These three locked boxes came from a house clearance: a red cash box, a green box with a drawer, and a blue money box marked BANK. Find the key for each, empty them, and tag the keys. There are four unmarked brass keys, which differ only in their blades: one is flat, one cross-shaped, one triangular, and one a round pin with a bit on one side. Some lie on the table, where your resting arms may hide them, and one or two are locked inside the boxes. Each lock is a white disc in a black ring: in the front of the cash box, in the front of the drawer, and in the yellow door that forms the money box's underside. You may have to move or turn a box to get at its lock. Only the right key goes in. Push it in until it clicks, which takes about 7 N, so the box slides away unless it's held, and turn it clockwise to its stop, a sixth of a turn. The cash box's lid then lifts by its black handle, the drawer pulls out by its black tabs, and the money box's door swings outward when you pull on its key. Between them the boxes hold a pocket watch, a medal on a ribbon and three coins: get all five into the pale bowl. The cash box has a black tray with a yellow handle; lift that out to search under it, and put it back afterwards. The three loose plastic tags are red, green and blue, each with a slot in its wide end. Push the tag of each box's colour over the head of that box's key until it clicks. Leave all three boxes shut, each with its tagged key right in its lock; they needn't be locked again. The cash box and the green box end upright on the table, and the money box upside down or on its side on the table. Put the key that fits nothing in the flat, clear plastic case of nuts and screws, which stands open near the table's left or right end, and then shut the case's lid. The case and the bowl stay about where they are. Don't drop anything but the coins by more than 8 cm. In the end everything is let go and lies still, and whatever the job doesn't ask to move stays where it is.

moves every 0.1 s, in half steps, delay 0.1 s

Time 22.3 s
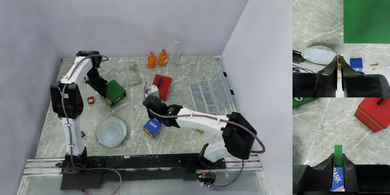C558 R503711360465566567588498547014 L448711379504599487571506570005

R408560472502432508490 L622530509514484502496
R424542482504448512490 L597538515514484502496
R434524488505460515490 L577544520512486501496
R449502496507472514490 L552546519507488501496
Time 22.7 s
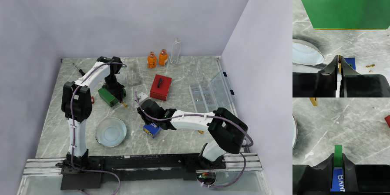C558 R495722356450569553573500569014 L466717377503600492570504571005

R462492499507482514490 L536542518505490502496
R461488517506488513490 L521522516504492500496
R460490533505492511490 L512506514506494499496
R458494541504494509490 L508496512504496500496
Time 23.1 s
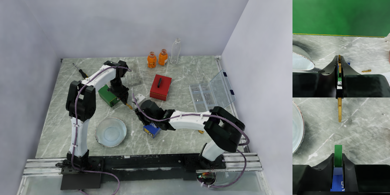C558 R492723355446568550568501573014 L469723379503600492567504574005

R453484550505496511490 L506496508
R459470547509496513490 L505494506
R465464537510496515490 L505494506
R472466529509496513490 L505494506
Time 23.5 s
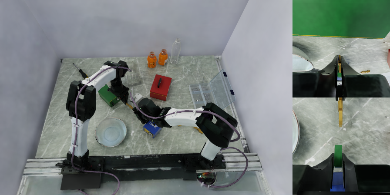C558 R490725359447569549568500573014 L470723379503600493567504574005

R475470526508498512490 L504494507
R475470526508498512490 L504494507
R474470524509498513490 L504492507
R474470524507498514490 L503492505
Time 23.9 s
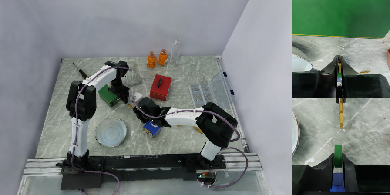C558 R490725359446569549567500574014 L470723380503600494567503575005

R474470524506498513490 L500494500
R474470524506498513490 L498498496
R477472520508498512490 L497500495
R482482513506498508490 L497500495
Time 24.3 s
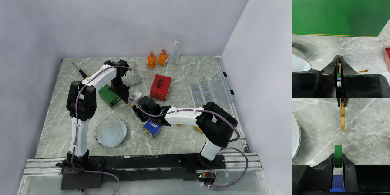C558 R488722362444566550568501574014 L470722380503600494566502575005

R491492504
hold
hold
hold
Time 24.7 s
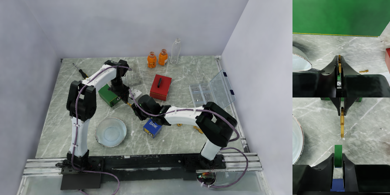C558 R487721362442564551567501574014 L470722380503600494566503575005

hold
R498500505
R496498511
R496498515497498499490
R499500516
R503504510
R505508502
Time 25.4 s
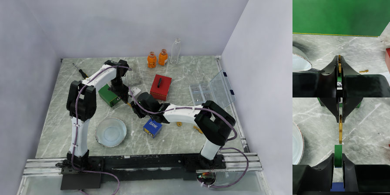C558 R485719366441562551567502574014 L470722380503600494566503575005

R505510497496498495490
R504510500
R502510504
R500510504
